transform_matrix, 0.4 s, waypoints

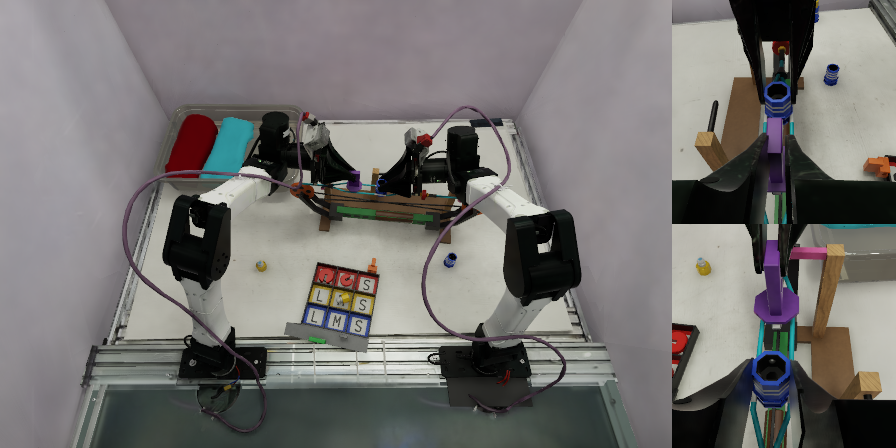R 379 -80 200, 10 98 -15, 99 -10 -3, 24. L 387 0 230, -12 -99 -5, -99 12 -1, 10. Camera -172 23 944, 51 2 -86, 0 -100 -2
right matrix: 0.048 0.994 0.098 0.379 0.150 -0.104 0.983 -0.080 0.987 -0.032 -0.154 0.200; gripper: 0.024
left matrix: -0.016 -0.993 -0.119 0.387 -0.045 0.120 -0.992 0.000 0.999 -0.011 -0.047 0.230; gripper: 0.010

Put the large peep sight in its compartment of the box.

right matrix: 0.047 0.993 0.108 0.378 0.145 -0.114 0.983 -0.083 0.988 -0.031 -0.150 0.203; gripper: 0.040
left matrix: -0.021 -0.992 -0.122 0.385 -0.045 0.123 -0.991 0.004 0.999 -0.015 -0.048 0.262; gripper: 0.000
